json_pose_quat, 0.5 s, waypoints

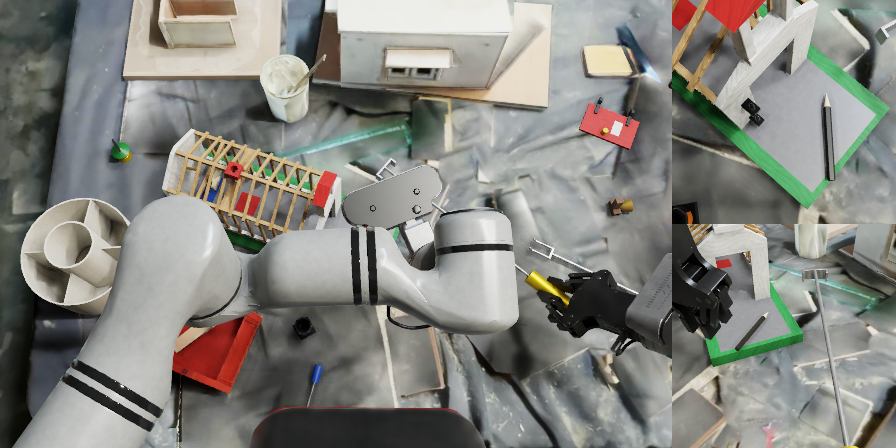R 280 -269 82, 43 52 -73, 77 -64 -1, 18. L 285 -74 97, 18 7 -98, 37 -93 0, 17. Camera 108 2 853, 32 1 -95, 0 -100 -1
{"right": {"position": [0.280, -0.269, 0.082], "rotation": [0.157, -0.844, -0.392, -0.330], "gripper": 0.018}, "left": {"position": [0.285, -0.074, 0.097], "rotation": [0.018, -0.978, -0.186, -0.093], "gripper": 0.017}}

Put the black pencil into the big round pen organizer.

{"right": {"position": [0.279, -0.269, 0.082], "rotation": [0.157, -0.844, -0.393, -0.330], "gripper": 0.000}, "left": {"position": [0.328, -0.056, 0.033], "rotation": [0.018, -0.979, -0.182, -0.093]}}
